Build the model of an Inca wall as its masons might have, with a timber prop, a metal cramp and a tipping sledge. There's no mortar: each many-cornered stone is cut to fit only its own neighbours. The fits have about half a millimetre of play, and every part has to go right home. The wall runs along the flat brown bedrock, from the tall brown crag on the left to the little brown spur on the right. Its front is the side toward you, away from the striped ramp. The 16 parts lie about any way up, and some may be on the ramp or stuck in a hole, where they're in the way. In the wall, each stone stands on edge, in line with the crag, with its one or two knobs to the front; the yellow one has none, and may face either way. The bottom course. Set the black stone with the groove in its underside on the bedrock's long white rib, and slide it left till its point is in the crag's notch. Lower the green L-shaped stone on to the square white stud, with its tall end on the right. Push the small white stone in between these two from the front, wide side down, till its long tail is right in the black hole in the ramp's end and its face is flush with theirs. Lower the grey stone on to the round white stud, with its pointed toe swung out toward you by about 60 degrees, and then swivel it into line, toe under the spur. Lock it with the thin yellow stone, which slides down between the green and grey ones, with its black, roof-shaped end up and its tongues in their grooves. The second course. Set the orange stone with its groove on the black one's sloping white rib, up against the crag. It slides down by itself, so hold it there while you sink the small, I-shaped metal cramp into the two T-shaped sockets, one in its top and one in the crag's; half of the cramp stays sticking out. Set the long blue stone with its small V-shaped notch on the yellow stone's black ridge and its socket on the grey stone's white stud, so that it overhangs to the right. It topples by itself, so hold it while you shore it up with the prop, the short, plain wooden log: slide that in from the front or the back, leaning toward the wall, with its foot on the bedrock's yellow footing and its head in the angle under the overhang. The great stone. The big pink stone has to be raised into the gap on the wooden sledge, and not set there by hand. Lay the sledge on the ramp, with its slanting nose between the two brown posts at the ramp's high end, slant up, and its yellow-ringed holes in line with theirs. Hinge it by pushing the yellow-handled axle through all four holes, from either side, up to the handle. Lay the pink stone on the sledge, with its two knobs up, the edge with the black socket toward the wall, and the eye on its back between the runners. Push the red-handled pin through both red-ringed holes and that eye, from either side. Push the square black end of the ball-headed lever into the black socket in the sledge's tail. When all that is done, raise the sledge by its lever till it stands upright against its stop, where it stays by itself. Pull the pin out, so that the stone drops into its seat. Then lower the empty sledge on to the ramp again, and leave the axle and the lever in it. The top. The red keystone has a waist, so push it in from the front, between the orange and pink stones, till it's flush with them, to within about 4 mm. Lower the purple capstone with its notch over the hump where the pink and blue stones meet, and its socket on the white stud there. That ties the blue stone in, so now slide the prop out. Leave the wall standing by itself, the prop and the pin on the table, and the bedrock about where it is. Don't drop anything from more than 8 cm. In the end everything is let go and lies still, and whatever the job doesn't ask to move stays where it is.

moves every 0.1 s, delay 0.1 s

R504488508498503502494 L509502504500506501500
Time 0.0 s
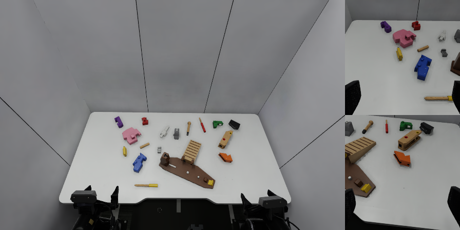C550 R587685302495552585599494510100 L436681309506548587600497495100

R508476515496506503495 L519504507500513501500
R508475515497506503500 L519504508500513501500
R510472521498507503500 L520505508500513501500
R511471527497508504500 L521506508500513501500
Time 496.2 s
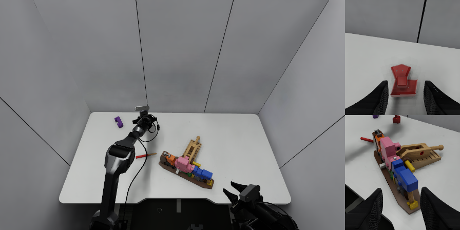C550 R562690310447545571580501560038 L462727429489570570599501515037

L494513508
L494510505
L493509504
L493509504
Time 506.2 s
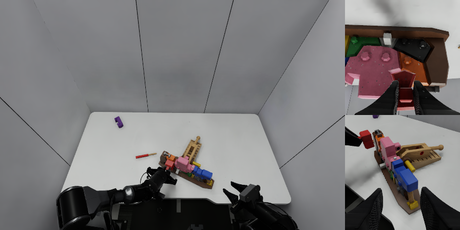C550 R562690310447545571580501560038 L500712339534569564410502544014

L505511506500502504490
L504510507500502503490
L503510508
L502509505
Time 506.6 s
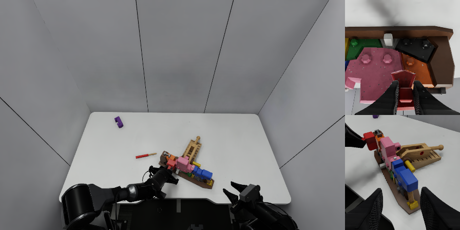C550 R562690310447545571580501560038 L502713341534569564412499547014

L502509504
L502508504
L501508503
L500508502
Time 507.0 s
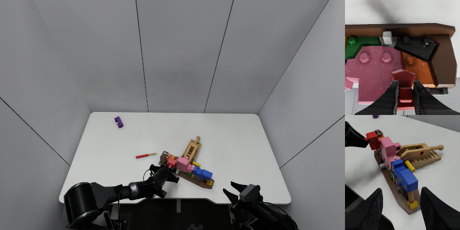C550 R562690310447545571580501560038 L503714342534569564412499548014

L500508500
L499508500
L499508500
L499508500
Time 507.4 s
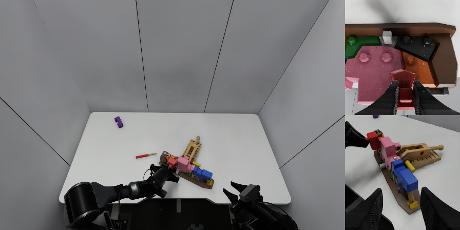C550 R562690310447545571580501560038 L503714343534569564412499548014

L499506500
L500504500
hold
hold
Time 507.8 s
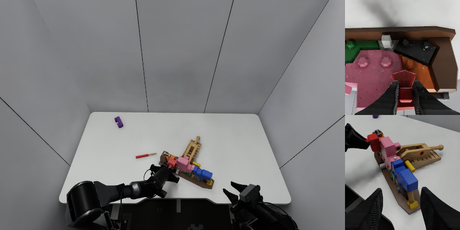C550 R562690310447545571580501560038 L503716343533570563412498548014

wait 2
L500499501
L501499503
L501499504500499500490
L502500504
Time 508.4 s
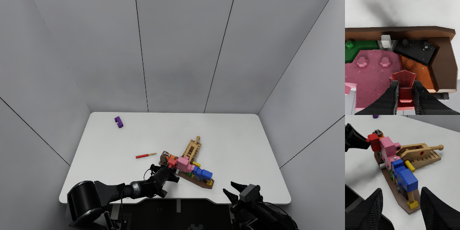C550 R562690310447545571580501560038 L503716343533570563412498548014

L502500503
L501500504
L501499504499499500490
L500499505
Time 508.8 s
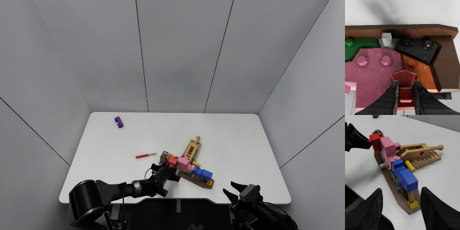C550 R562690310447545571580501560038 L504716344533570563412499547014

L500499503
L499500502
L498500501
hold
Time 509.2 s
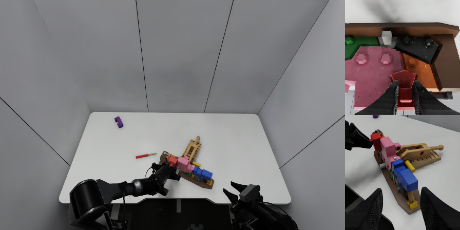C550 R562690310447545571580501560038 L505716345533570563412499547014

hold
hold
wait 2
L500500502
L500500504
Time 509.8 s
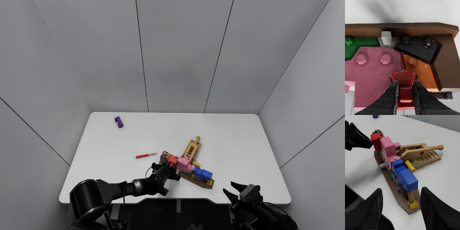C550 R562690310447545571580501560038 L505716345533571563412499547014

L501500504
L501500505
L501500505
L501499504
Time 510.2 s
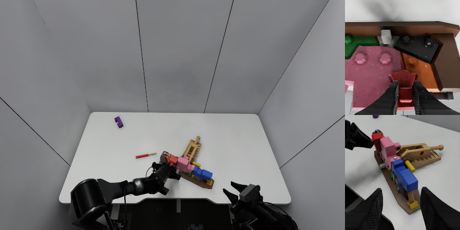C550 R562690310447545571580501560038 L505716346533571563412499547014

L500499504
L501499505
L500499504
L499500503
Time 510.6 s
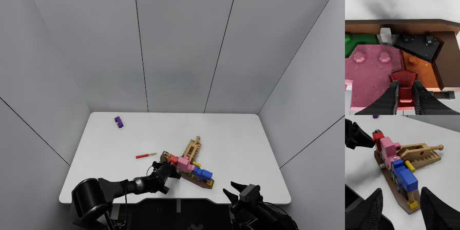C550 R562690310447545571580501560038 L506716347533571563412499547014

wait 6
L500500502
L500500503
L501499504
L501499505
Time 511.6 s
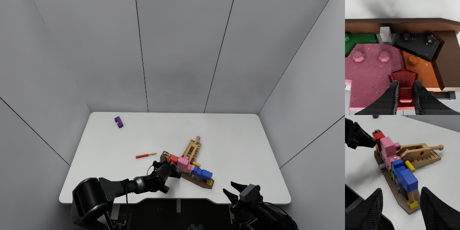C550 R562690310447545571580501560038 L506716347533571563412499547014

L501499505
L501499504
L501499504
L501499504
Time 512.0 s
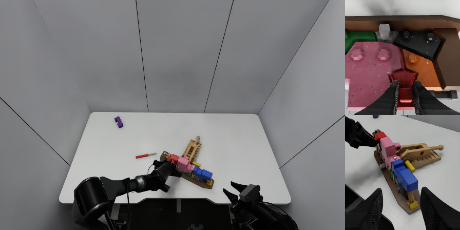C550 R562690310447545571580501560038 L507716349533571563412499547014

L500499503
L500499502
L500499502
hold
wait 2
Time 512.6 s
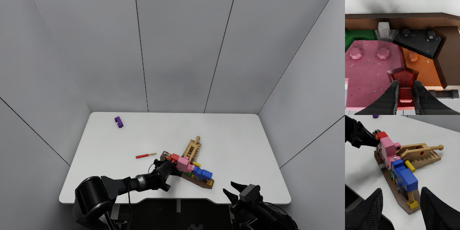C550 R562690310447545571580501560038 L507716349533571563412499547014

hold
L499499500500500499514
L499499500500500499508
L499499500500500499505
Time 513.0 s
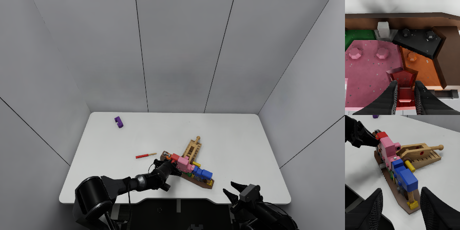C550 R562690310447545571580501560038 L506716350532571563412499547020

L502499497
L502500497
L502500497
L496490491
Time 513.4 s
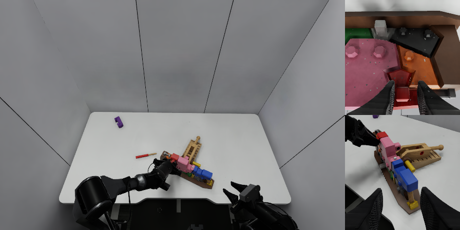C550 R562690310447545571580501560038 L506716351532570563411499546022

L491481484500500500500
L484479498501495499500
L479481514501490498500
L478484526501488498500
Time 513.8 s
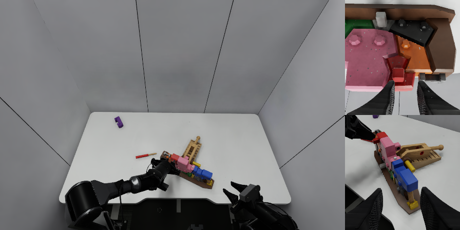C550 R562690310447545571580501560038 L503709350532569565410501543022

L478482532502487497500
L479481533503488497500
L478482533503488497500
L477483533503488497500
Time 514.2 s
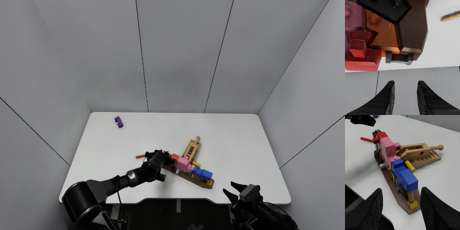C550 R562690310447545571580501560038 L496705359524567570405503531022

L475485533503488497500
L475487532502488498500
L484493521501492499500
L484497522500492500500
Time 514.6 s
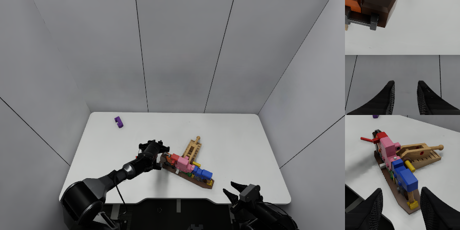C550 R562690310447545571580501560038 L487698371516562576402505517022

L480499526500491500500
L475498532500489499500
L483500522500493500500
L483503522499493500500
